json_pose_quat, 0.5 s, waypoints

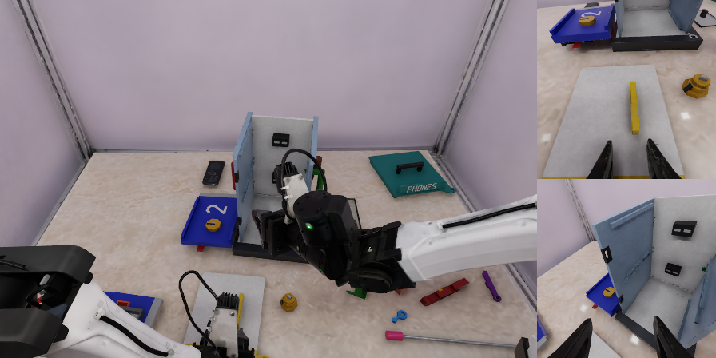R 279 2 201, 83 48 -29, 47 -88 -12, 59. L 129 81 33, 87 -8 -49, -11 -99 -3, 32. Camera -174 19 664, 76 -2 -65, -2 -100 0
{"right": {"position": [0.279, 0.002, 0.201], "rotation": [0.191, -0.787, -0.159, -0.564], "gripper": 0.059}, "left": {"position": [0.129, 0.081, 0.033], "rotation": [0.016, 0.863, -0.053, 0.502], "gripper": 0.032}}

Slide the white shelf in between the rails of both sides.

{"right": {"position": [0.279, 0.001, 0.201], "gripper": 0.060}, "left": {"position": [0.143, 0.073, 0.024], "rotation": [0.030, 0.865, -0.054, 0.499], "gripper": 0.034}}
